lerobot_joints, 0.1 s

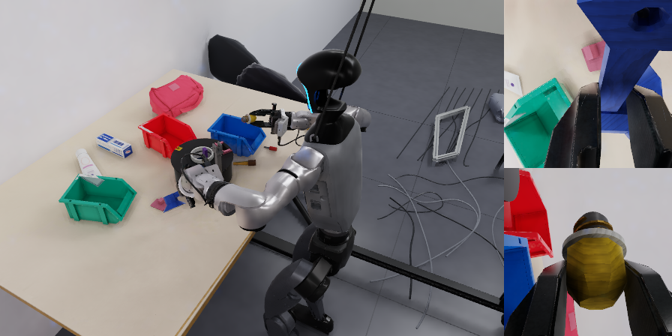R joints -6 -61 9 -5 -28 -27 -14, 313 -154 144, 79 61 9, 1 -16 99, 27. L joints -24 96 -18 -11 -3 -12 -36, 296 223 125, 57 -33 -75, -68 32 -66, 14. Camera -285 827 881, 40 -66 -64, -85 -52 0
{"right_j1.pos": -6.1, "right_j2.pos": -60.8, "right_j3.pos": 8.9, "right_j4.pos": -5.0, "right_j5.pos": -28.1, "right_j6.pos": -26.9, "right_j7.pos": -13.6, "right_grip.pos": 33, "left_j1.pos": -23.8, "left_j2.pos": 95.5, "left_j3.pos": -18.4, "left_j4.pos": -11.2, "left_j5.pos": -3.3, "left_j6.pos": -12.4, "left_j7.pos": -36.4, "left_grip.pos": 17}

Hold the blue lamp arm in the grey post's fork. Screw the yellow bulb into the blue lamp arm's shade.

{"right_j1.pos": -15.0, "right_j2.pos": -58.6, "right_j3.pos": 11.2, "right_j4.pos": -4.7, "right_j5.pos": -44.8, "right_j6.pos": -24.2, "right_j7.pos": -18.7, "right_grip.pos": 0, "left_j1.pos": -20.9, "left_j2.pos": 93.3, "left_j3.pos": -12.0, "left_j4.pos": -16.5, "left_j5.pos": -17.0, "left_j6.pos": -2.6, "left_j7.pos": -33.9, "left_grip.pos": 0}
